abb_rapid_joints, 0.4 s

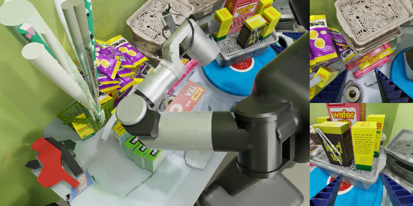R joints 63 -20 -8 -134 42 -19 -24, 218 -322 160, 96 8 -26, 8 -100 0, 84. L joints -61 53 -49 -127 44 85 25, 430 72 211, 58 -21 -78, -28 -96 6, 60. Camera -19 517 1014, 35 -29 -89, -64 -77 0
T_ROB_R: MoveAbsJ [63.5,-19.7,-8.3,-134.4,41.6,-19.1,-24.3], vmax, fine, tool0;
T_ROB_R: g_MoveTo 84.3;
T_ROB_L: MoveAbsJ [-61.4,52.5,-48.8,-126.6,44.1,85.0,24.6], vmax, fine, tool0;
T_ROB_L: g_MoveTo 60.4;

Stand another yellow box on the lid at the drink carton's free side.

T_ROB_R: g_MoveTo 85.2;
T_ROB_L: MoveAbsJ [-58.7,44.6,-50.9,-115.7,33.9,99.1,1.8], vmax, fine, tool0;
